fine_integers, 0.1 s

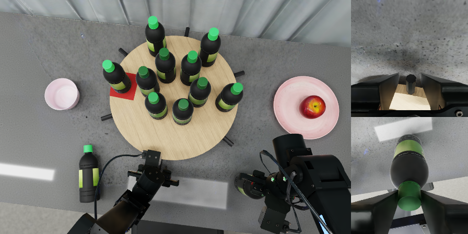R 230 -226 207, -26 9 -96, -33 -95 0, 29. L 286 61 24, 43 -25 -87, 19 96 -18, 38. Camera 314 1 853, 18 1 -98, 0 -100 -1
22983,-22611,20689,-30272,5086,4221,2850,28554,6059,2357,2020,26511,-3038,3818

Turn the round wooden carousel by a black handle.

22997,-22614,20668,-30266,5058,4222,0,29182,6077,2807,1916,26261,-2938,3950
